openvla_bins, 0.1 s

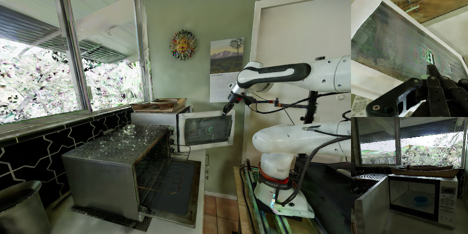R 324 -10 821, -31 80 51, -66 21 -72, 0. Camera 477, -4 -97 -23

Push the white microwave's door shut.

127 126 138 128 126 127 1
